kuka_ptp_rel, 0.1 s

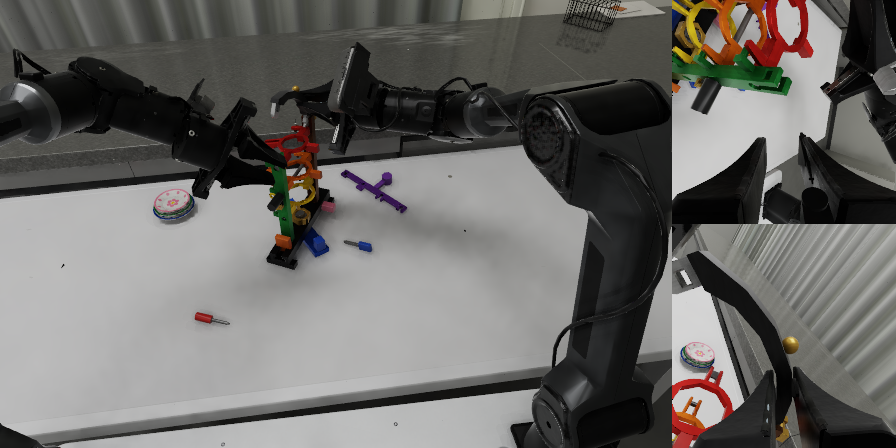R joints 9 110 -72 -71 -56 18, 452 -32 240, 50 86 -12, 73 -35 59, 10. L joints -18 95 -74 -59 56 -2, 326 24 215, 19 -78 -60, 11 -59 80, 25. Camera -172 -31 582, 72 -4 -70, -9 -99 -4

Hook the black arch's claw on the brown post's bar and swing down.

R: PTP_REL {A1 0.30, A2 -0.31, A3 0.54, A4 0.39, A5 0.17, A6 -0.37}
R: GRIP(0.0)
L: GRIP(25.2)
